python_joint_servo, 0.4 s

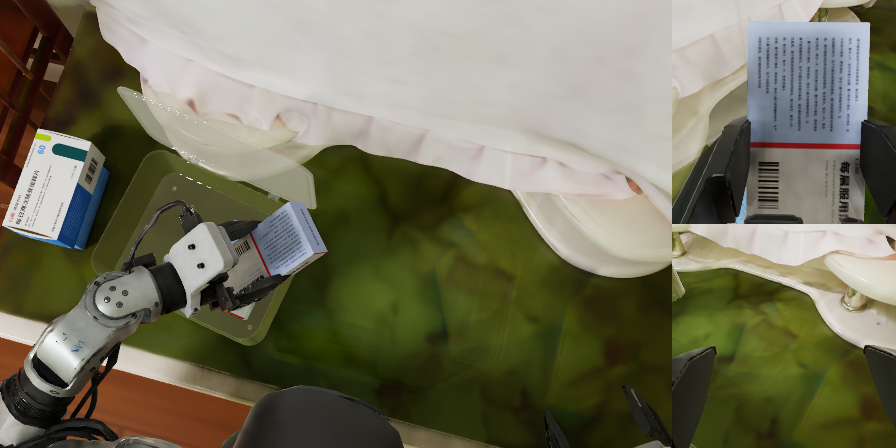R joints 19 -23 -54 -37 31 33 72, 183 -240 158, 78 54 -32, 56 -83 -5, 82. L joints 1 59 31 -46 -65 52 -26, 241 125 170, 61 -69 -39, -74 -67 4, 55. Camera 109 11 974, 22 7 -97, 29 -96 0
right.servo_j([0.326, -0.406, -0.936, -0.641, 0.540, 0.584, 1.256])
right.gripper.move(0.082)
left.servo_j([0.025, 1.024, 0.544, -0.805, -1.141, 0.910, -0.446])
left.gripper.move(0.055)

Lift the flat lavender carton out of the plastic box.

right.servo_j([0.045, -0.689, -0.337, -0.651, 0.292, 0.560, 1.255])
right.gripper.move(0.074)
left.servo_j([-0.670, 1.052, -0.323, -0.637, -0.861, 0.843, -0.680])
left.gripper.move(0.049)
